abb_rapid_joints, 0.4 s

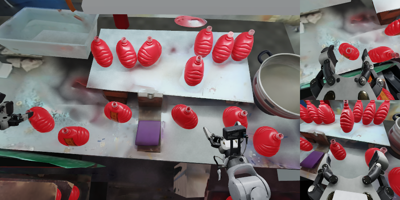R joints -101 -77 91 -122 -76 -3 25, 459 -233 204, 95 16 -25, 16 -99 -1, 121. L joints 64 -29 -82 -61 30 -41 -38, 512 563 200, 70 -25 -67, -33 -95 2, 79. Camera 245 39 923, 40 0 -92, 1 -100 0
T_ROB_R: MoveAbsJ [-101.5,-76.7,91.2,-121.7,-76.4,-3.4,25.1], vmax, fine, tool0;
T_ROB_R: g_MoveTo 120.6;
T_ROB_L: MoveAbsJ [63.8,-29.0,-82.1,-61.0,30.0,-41.3,-37.6], vmax, fine, tool0;
T_ROB_L: g_MoveTo 78.7;

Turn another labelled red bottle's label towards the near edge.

T_ROB_L: MoveAbsJ [62.7,-27.7,-79.6,-59.9,30.3,-40.0,-35.4], vmax, fine, tool0;
T_ROB_L: g_MoveTo 80.1;
